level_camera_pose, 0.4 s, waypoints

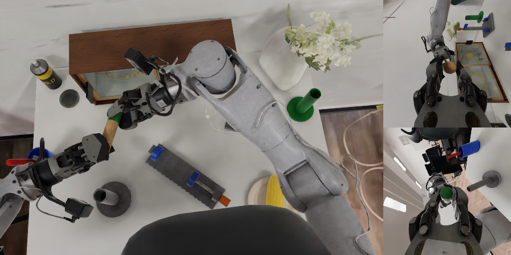R -172 676 226, -89 36 -29, 40 91 -10, 27. L -186 676 155, 90 0 43, 0 100 0, 27. Camera 975, 0 96 28, 100 0 0
R457669307411536471540591490027 L454669289590500543500600500027

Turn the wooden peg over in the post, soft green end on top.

R457669306412536471541591490000 L454669289590500543500600500060
